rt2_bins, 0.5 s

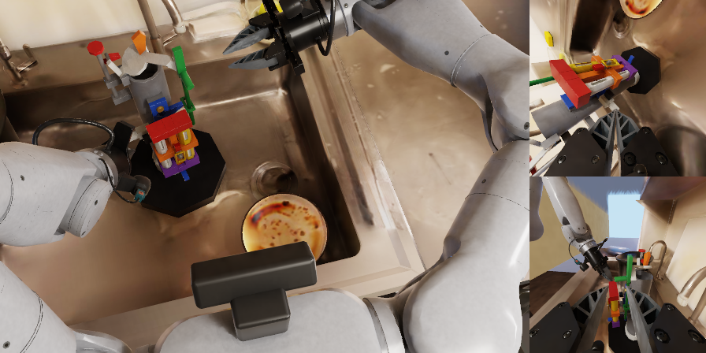R 470 -44 426, -12 97 -21, 99 12 0, 25. L 418 157 293, 63 -23 -74, -54 55 -64, 0. Camera -71 19 1115, 43 -9 -90, -21 -98 0

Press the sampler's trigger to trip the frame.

0 128 128 128 128 128 128 176 146 128 184 174 143 83 255
